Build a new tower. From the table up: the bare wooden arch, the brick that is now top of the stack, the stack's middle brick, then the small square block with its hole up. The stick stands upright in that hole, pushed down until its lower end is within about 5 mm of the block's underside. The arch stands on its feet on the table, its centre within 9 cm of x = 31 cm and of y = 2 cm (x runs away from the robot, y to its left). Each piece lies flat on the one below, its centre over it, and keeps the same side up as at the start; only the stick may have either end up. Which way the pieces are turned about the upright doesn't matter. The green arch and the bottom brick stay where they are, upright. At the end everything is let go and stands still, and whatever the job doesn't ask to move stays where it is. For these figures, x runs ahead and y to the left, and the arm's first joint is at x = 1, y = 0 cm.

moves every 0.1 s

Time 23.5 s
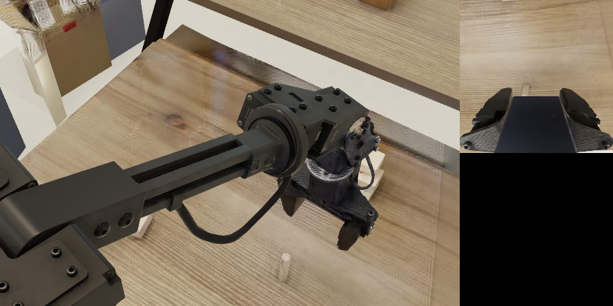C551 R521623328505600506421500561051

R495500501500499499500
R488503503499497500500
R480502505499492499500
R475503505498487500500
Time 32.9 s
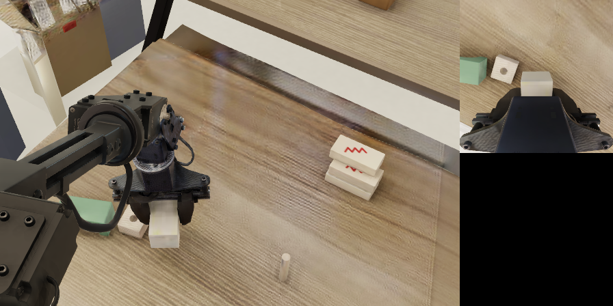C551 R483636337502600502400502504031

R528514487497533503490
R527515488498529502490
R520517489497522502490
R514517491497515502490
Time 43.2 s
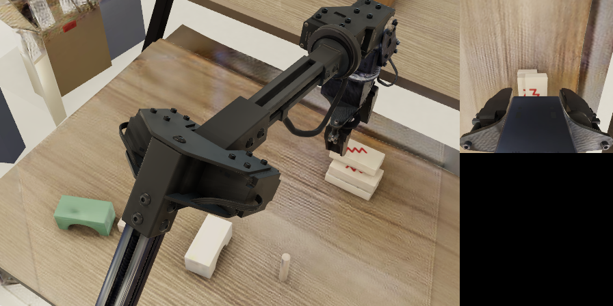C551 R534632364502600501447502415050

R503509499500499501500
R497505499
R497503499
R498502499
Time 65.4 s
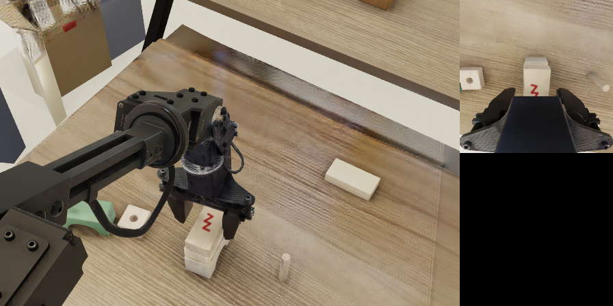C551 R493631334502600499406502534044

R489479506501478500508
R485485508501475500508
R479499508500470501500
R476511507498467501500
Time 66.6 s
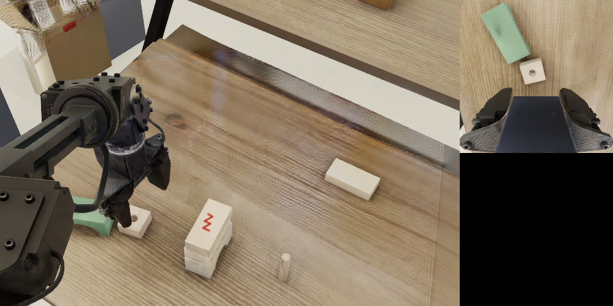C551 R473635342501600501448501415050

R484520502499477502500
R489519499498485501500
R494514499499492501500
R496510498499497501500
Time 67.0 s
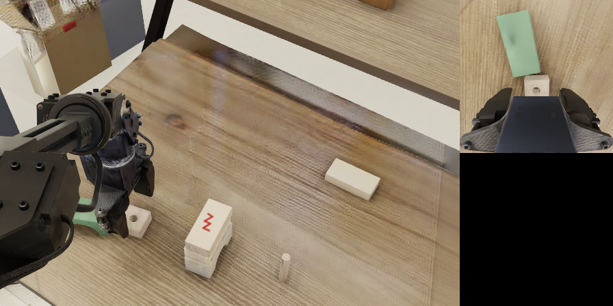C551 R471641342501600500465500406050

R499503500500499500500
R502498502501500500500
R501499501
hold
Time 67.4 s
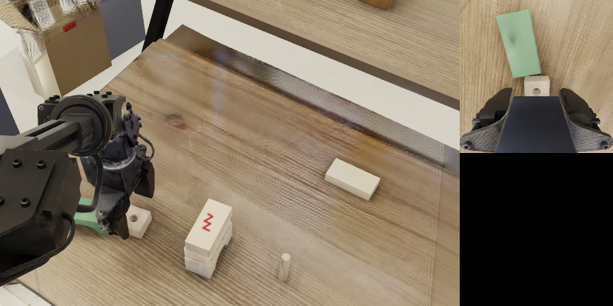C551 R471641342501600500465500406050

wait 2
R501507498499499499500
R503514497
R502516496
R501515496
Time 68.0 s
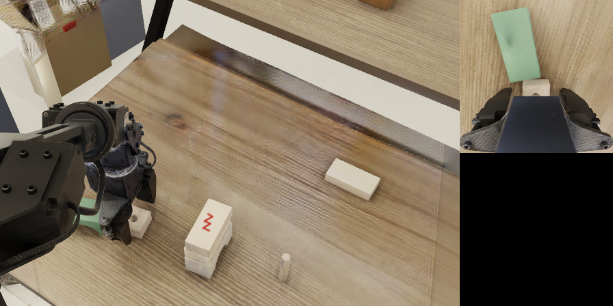C551 R471645342501600500465501406050

R501511497
R500509497
R500504499499500500460
R499499501500500500460
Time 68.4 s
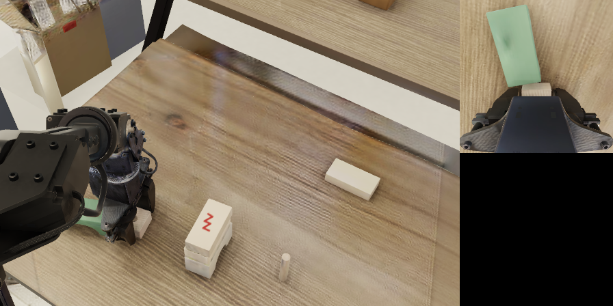C551 R471647342501600500465500406034

R499499501500500500464
R500500500500500500471
R500500500500500500471
R499500500500500500471
R503492501500502500490
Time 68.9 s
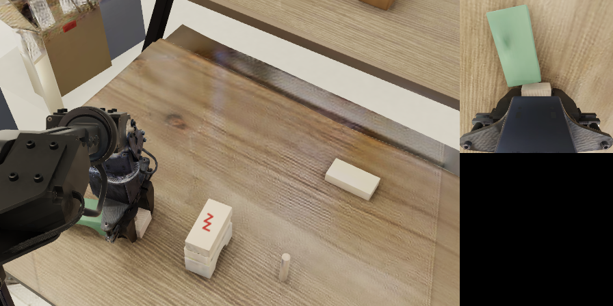C551 R471647342501600500465500406030

R506483502501504500490
R510478500501516500490
R514474499502527499490
R515475497501531499490
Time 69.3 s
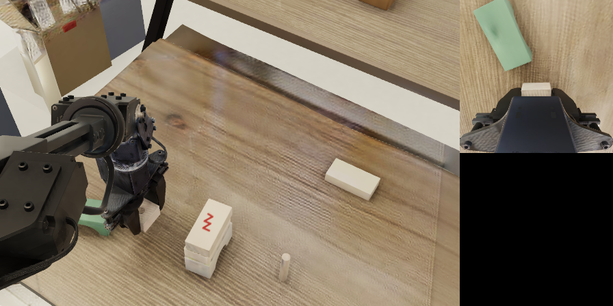C551 R475640341501600498442499419030

R515476496501533500490
R514479495501534499490
R514480496501534499490
R514481495501533499490
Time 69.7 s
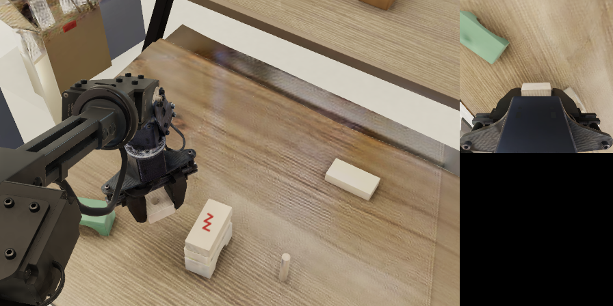C551 R479633339500600498410499457030

R515481494501534499490
R515483493501534500490
R515485493501535501490
R516493486499535501490
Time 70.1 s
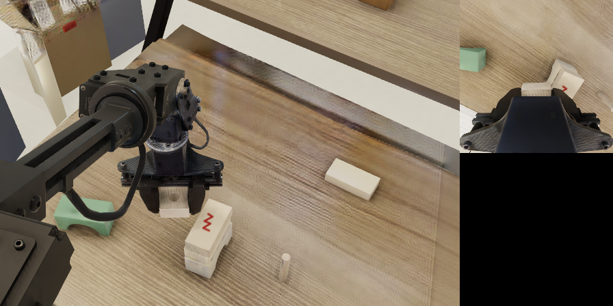C551 R485628336500600498400500505030

R518500480497534501490
R518507485498528501490
R516512490499522500490
R510512494500512500490
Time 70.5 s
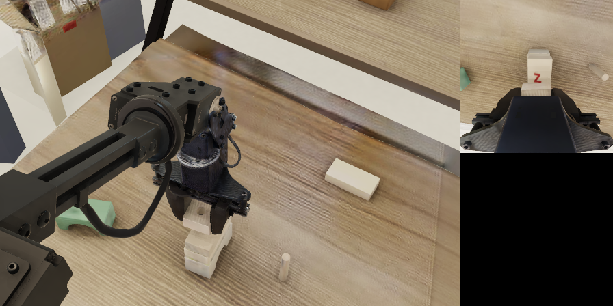C551 R492629332500600498408500540030

R504510497500502501490
R500504499500499500490
R499499502500498499490
R499499502
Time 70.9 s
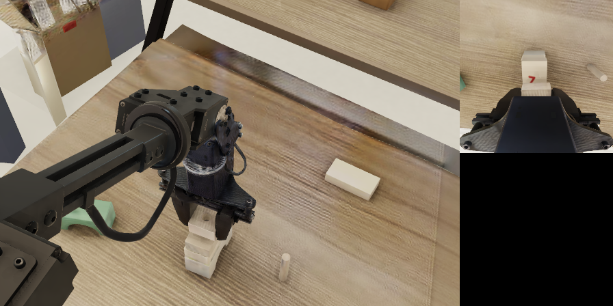C551 R493630332499600498409500541030

hold
R498500500
R498500501
R498500500
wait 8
R499505499500501501490
R498509499
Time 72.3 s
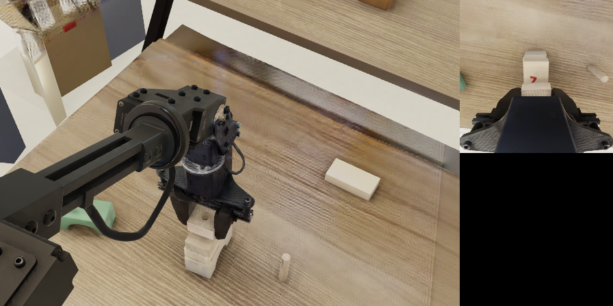C551 R493630332500600499408500540030

R499508498
R499508498
R500504500500500501517
R501500500500500500517
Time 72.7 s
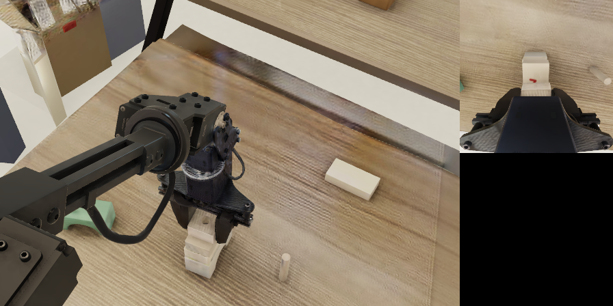C551 R493632332500600499408500540038

R501500500500500500514
hold
hold
hold
R502491501500499499500
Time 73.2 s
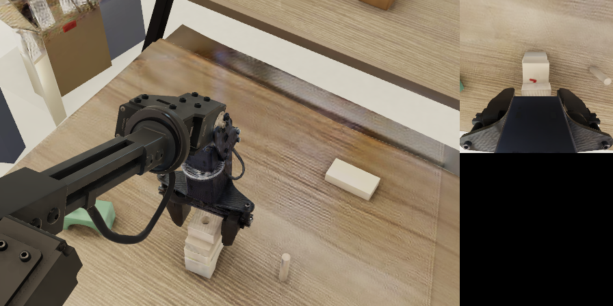C551 R493632332500600499408500540046

R504482501500498498500
R506476500501497498500
R508473499502496498500
R512477496501496498489
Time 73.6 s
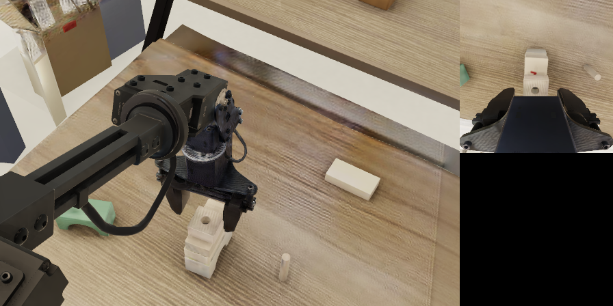C551 R493625332500600498406500534044

R515482495501496498489
R524494494501494498493
R532503493501493498500
R536511490501497500500
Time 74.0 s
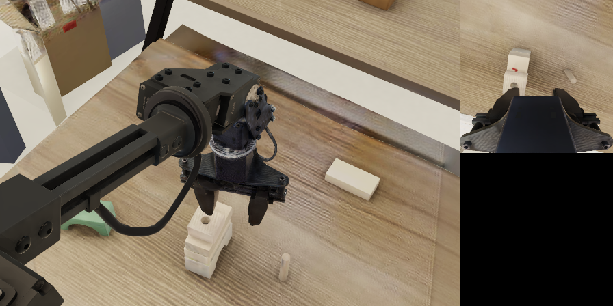C551 R501622330501600500403501522035

R535515489502499501500
R531517488
R527516488501503500500
R515519489499503502500
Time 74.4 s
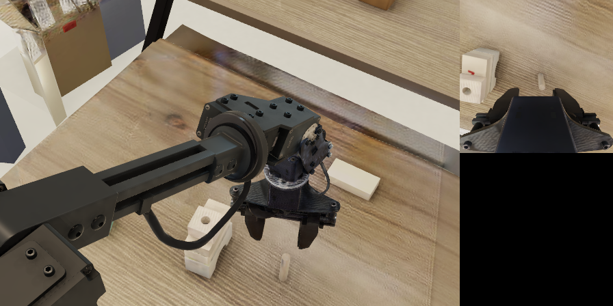C551 R513628327502600501402502520035

R505523487497503504500
R501518492498502503500
R500512495
R500503500500500500500
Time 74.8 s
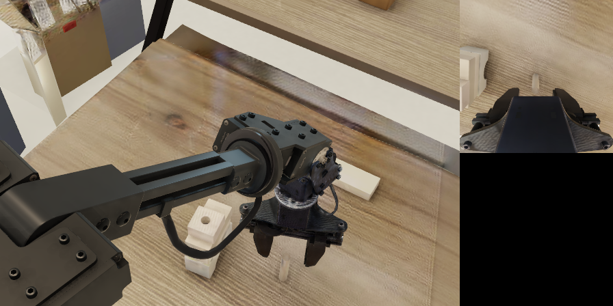C551 R514633325500600499402500521035

R499499501500499499500
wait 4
R498509500500500501500
R496518499500500502500
R496519499
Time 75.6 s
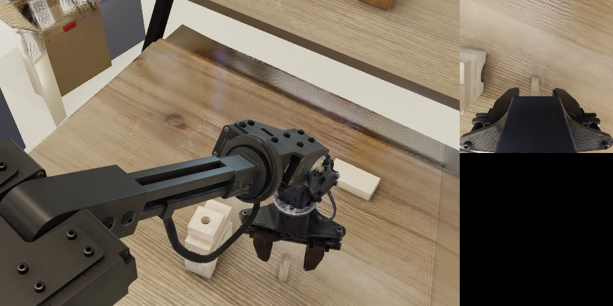C551 R514637325501600500402501521035

R496519499
R497515500
R498512499
R500504500501500501465
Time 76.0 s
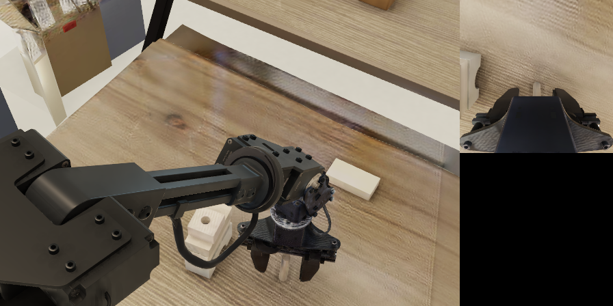C551 R513642325500600500402500520028

R502498501501499500465
R502498501500500500480
R501499500500501500493
R501499500500501500493
R501499500500500500493
R502492500499500499493
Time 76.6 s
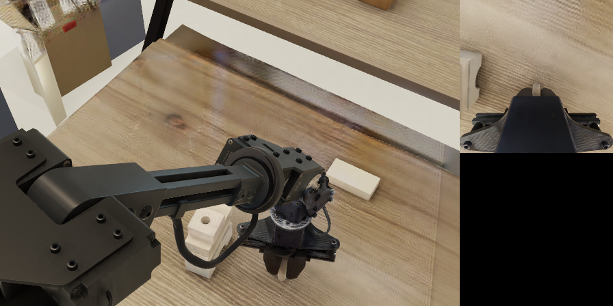C551 R513642325500600500402500519008

R504484500
R500477502497502500493
R497471504495502500493
R488464505491504502493
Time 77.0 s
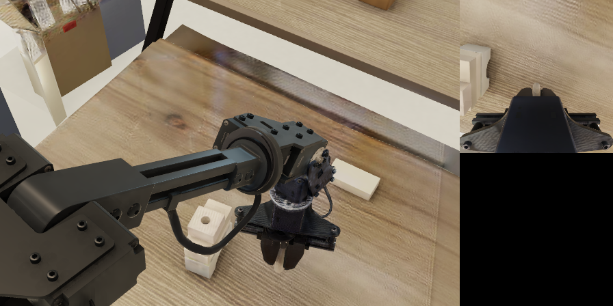C551 R511634325496600492403498524008

R482459506489507502493
R475461509488507502493
R471466510488506502493
R468479512489504503493
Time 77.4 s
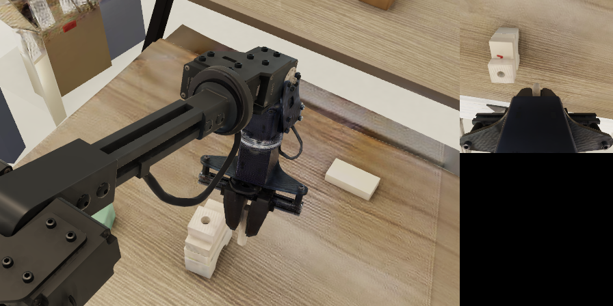C551 R501621327489596474407499537008

R467488513491504505493
R472496513494502504493
R480501514
R490505513500500500493
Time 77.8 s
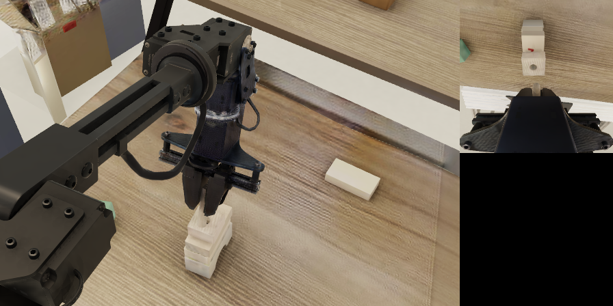C551 R492619330487594468408501540008

R498506513502500499493
R501503505
R503501497499502500493
R502499497
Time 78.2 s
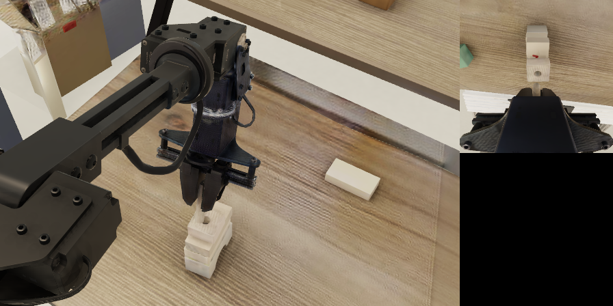C551 R492620332488594469408501539008

R502499499
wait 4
R503501500499501499493
R504502502498500498493
R503503502
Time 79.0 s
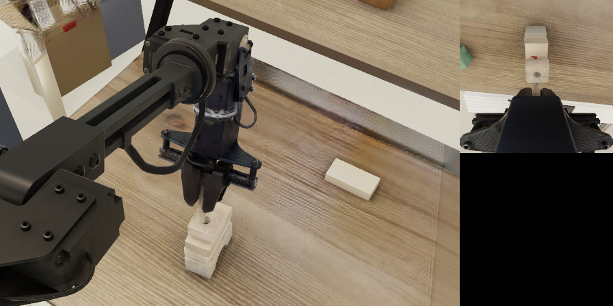C551 R492620332487594468409501541008

R503503503
R502501502
R501500502501500500493
hold
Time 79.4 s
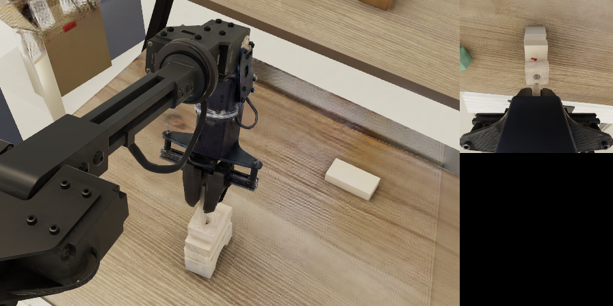C551 R492621332487594467409502541008

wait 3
R501501502
R501502502
R502504502
R502504503
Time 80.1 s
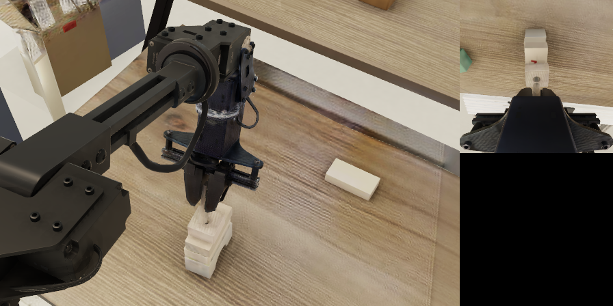C551 R493622333487594468409502541008

R502504503
R502504503
R502503503
R502503504
